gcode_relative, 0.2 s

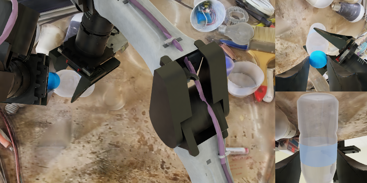R 349 66 90, -22 26 -94, -67 -74 -5, 53. L 321 95 160, 53 -4 -85, 84 -10 53, 30. Camera -12 8 703, 49 -12 -86, -6 -99 10

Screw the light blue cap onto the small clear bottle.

T1 G91 G1 X1.1 Y-0.3 Z-0.3 A0.0 B0.0 C0.0 S12.7
T2 G91 G1 X0.1 Y-0.5 Z0.1 A4.3 B-2.8 C-7.0 S23.7
